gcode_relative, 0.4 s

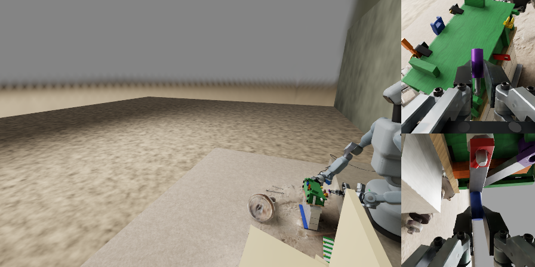R 489 -110 242, 64 77 -2, 3 0 100, 13. L 327 131 339, 67 -65 -37, -74 -55 -38, 12. Camera 602 1836 1219, 44 -86 -28, -89 -45 0

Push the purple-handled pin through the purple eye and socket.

T1 G91 G1 X0.0 Y-0.3 Z-0.1 A0.0 B0.0 C0.0 S0.0
T2 G91 G1 X10.3 Y-45.3 Z0.4 A5.5 B-1.0 C-1.2 S0.0
